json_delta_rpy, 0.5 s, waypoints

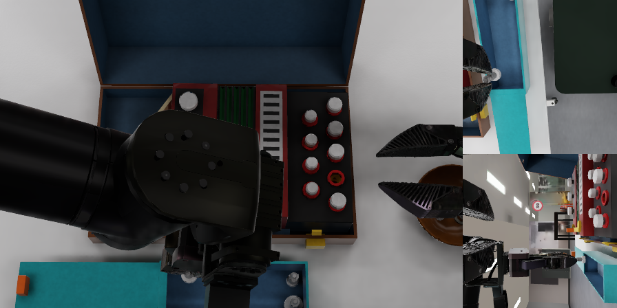R 395 -142 215, -1 100 -1, -100 -1 0, 29. L 318 62 80, 1 26 -97, 2 97 26, 13. Camera 159 0 861, 36 2 -93, 3 -100 -1

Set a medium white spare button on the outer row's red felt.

{"right": {"position": {"x": -0.1, "y": 4.4, "z": -0.2}, "rotation": {"roll": 0.0, "pitch": 0.1, "yaw": 0.0}}, "left": {"position": {"x": 10.5, "y": -7.9, "z": 51.2}, "rotation": {"roll": -24.2, "pitch": -0.3, "yaw": 0.4}, "grip": 0.00}}
